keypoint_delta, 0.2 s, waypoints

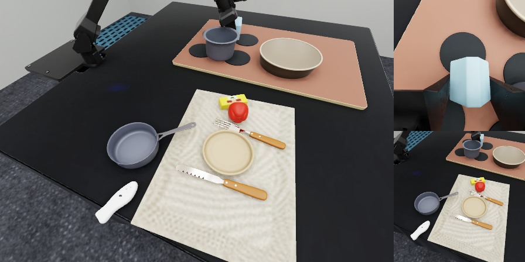R 145 314 746, 49 87 -3, -7 0 -100, 44. Camera 374, -2 81 58, 100 2 0

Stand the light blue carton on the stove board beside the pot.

R499510501499499455505499544
